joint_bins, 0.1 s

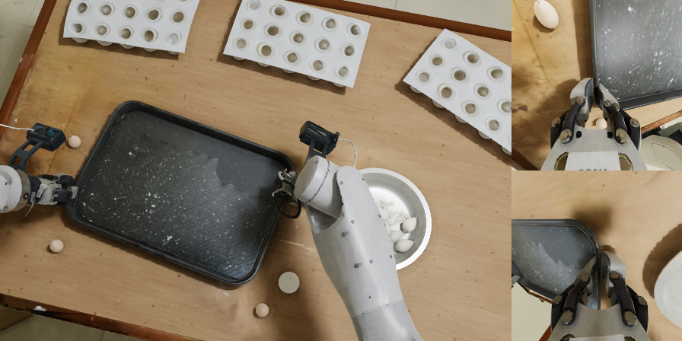R joints -60 -88 55 -62 -49 36 62, 496 -1 28, 27 28 -92, -14 -93 -33, 7. L joints 92 -55 -92 -74 38 -25 -61, 391 417 33, 35 -32 -88, -14 -95 29, 7. Camera 140 -14 1111, 33 7 -94, 22 -97 0

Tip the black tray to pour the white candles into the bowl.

128 127 128 130 128 128 127 0 127 128 129 130 128 127 129 0
